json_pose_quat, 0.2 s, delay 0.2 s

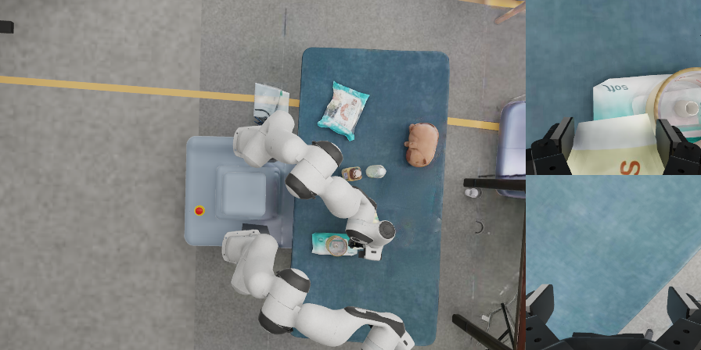R 531 -485 302, 0 0 -100, 66 -75 0, 85. L 467 -168 126, -4 -36 -93, -100 3 3, 59. Camera -56 107 2014, 3 0 -100, 99 11 3
{"right": {"position": [0.531, -0.485, 0.302], "rotation": [0.001, -0.937, -0.351, -0.003], "gripper": 0.085}, "left": {"position": [0.467, -0.168, 0.126], "rotation": [0.142, 0.685, -0.705, 0.118], "gripper": 0.059}}

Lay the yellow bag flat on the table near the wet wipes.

{"left": {"position": [0.442, -0.225, 0.132], "rotation": [0.138, 0.689, -0.700, 0.130], "gripper": 0.020}}
